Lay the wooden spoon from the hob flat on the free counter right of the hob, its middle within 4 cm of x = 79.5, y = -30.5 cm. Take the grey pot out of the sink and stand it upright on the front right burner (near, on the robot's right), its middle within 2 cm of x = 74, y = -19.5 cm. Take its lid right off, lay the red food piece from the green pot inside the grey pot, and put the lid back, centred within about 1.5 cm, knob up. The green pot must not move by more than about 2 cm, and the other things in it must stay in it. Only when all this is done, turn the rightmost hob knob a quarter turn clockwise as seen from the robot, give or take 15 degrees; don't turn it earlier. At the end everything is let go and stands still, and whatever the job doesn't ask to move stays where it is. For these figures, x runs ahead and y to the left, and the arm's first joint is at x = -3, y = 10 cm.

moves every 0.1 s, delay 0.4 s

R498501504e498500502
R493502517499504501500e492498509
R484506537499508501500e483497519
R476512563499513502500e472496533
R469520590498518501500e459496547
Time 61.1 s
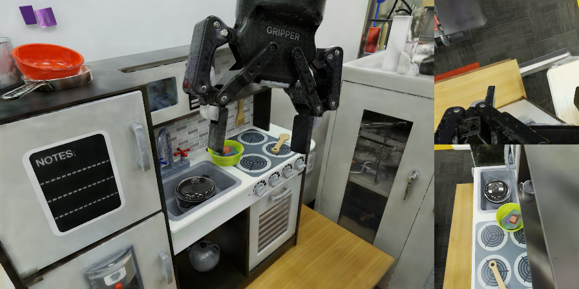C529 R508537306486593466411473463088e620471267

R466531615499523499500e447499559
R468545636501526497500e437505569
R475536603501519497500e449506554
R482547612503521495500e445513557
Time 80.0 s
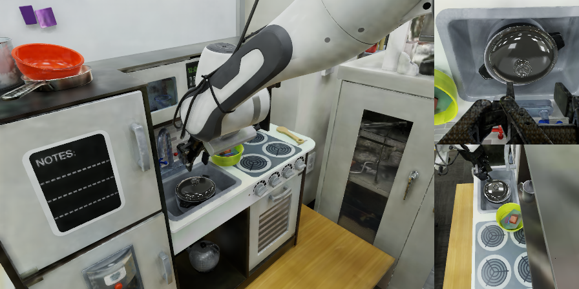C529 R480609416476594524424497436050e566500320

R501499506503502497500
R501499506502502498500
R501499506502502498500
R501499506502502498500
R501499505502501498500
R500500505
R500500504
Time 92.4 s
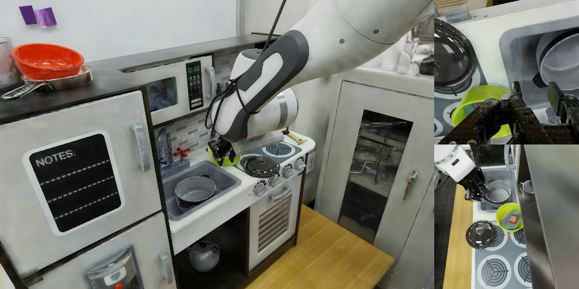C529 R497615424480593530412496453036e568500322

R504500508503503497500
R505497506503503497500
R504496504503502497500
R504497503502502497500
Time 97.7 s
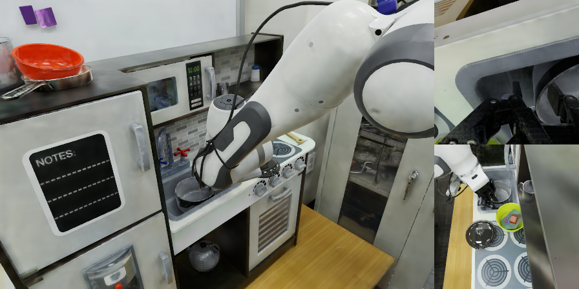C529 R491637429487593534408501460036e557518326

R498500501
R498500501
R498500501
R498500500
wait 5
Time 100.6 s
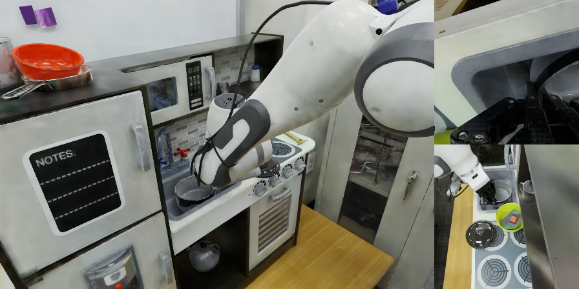C529 R490635430484592535409500459007e558516326

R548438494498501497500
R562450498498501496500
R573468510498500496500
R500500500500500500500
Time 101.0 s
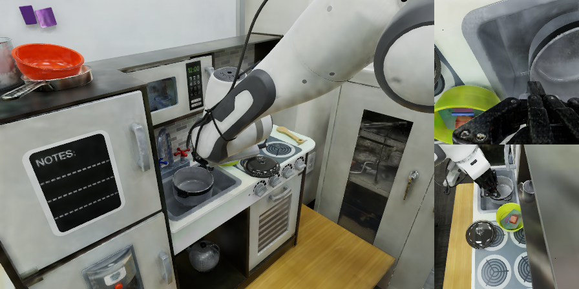C529 R489615433482592536409498460000e562508324

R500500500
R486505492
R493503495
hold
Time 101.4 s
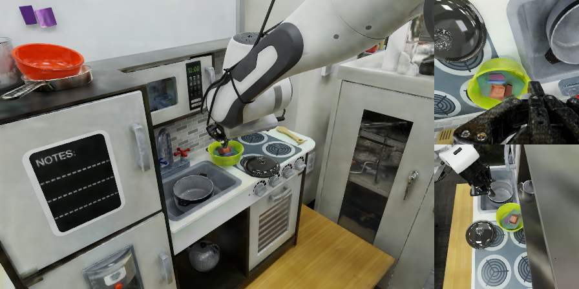C529 R504603438483592536408499460000e568500321

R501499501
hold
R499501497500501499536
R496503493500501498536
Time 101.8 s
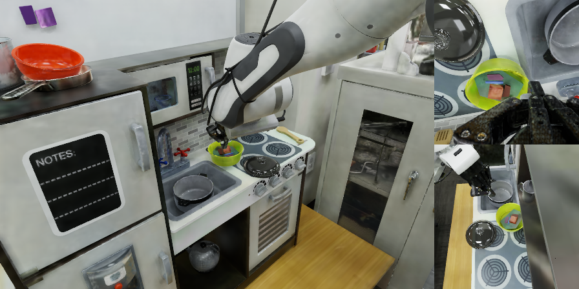C529 R500604436482592535409498458000e568500322

R490512486500500498535
R485522479500499497522
R484534476500498496510
R484542476500498496500
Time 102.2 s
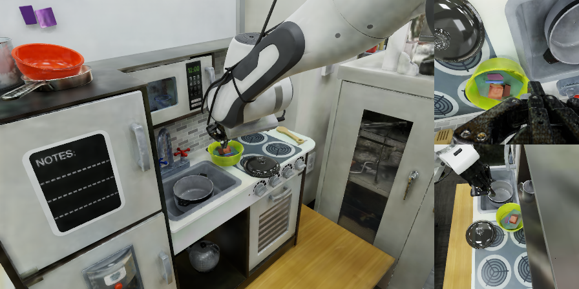C529 R499604436482592535409498459013e568500322

R489540481500498496500
R494535486500498497500
R498523491
R499513495
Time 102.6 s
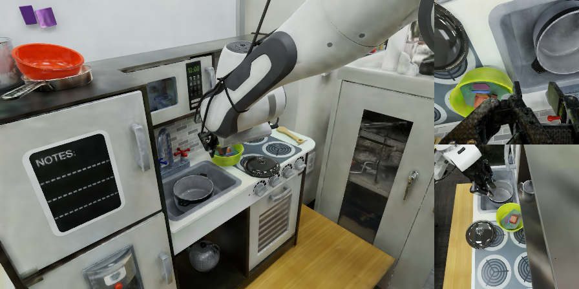C529 R493611430482592534410498456036e565502321

R500504497
R500500498
R500499498
R500499498
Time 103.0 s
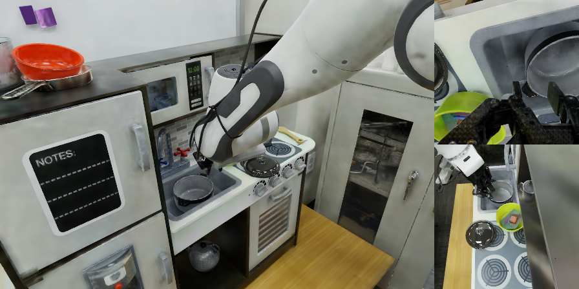C529 R491621426483593533411500455036e562506322

R500499498
R500499498
R500499498
R500499498
R501499498
R501499499
R501499499
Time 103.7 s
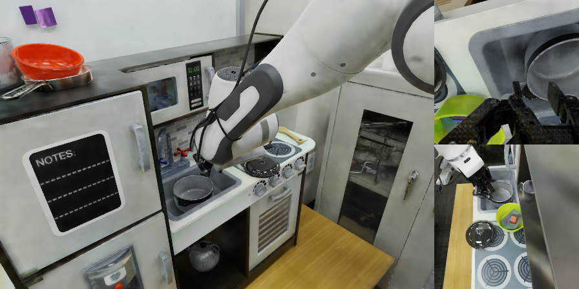C529 R491621426483593533411500455036e561506322

R502499499
R502499499
R502499499
R502499499
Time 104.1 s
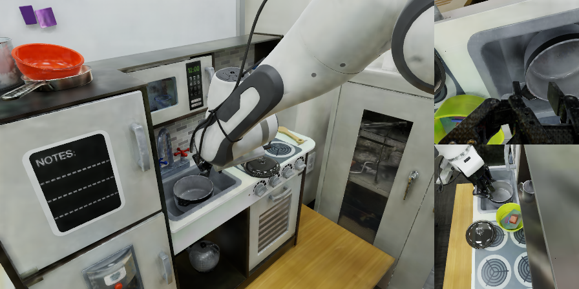C529 R491621426484593533411501455036e561506322

R502499499
R502499499
R502499499
R502499499
R502499499
R502499499
R502499499
R502499499
R502499499
R502499499
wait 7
